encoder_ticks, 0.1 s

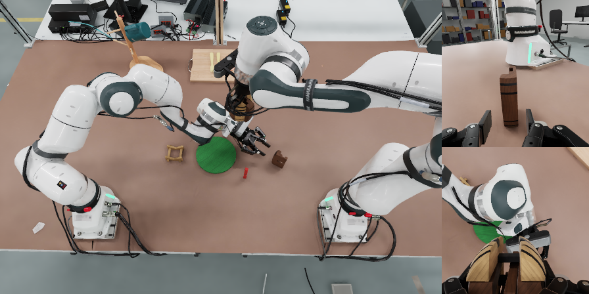R joints 53 -13 6 -121 0 115 14, 261 -79 369, 8 9 -99, 72 -69 -1, 83. L joints -34 57 -33 -94 -82 140 144, 228 -209 72, -48 -82 -31, -86 51 -1, 48. Camera -281 -27 1123, 44 2 -90, 2 -100 -1
2654,1897,2118,668,2046,3357,2205,83,1662,2696,1678,983,1118,3636,3682,48

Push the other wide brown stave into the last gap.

2654,1897,2118,668,2046,3356,2205,44,1644,2712,1678,1005,1112,3648,3677,48
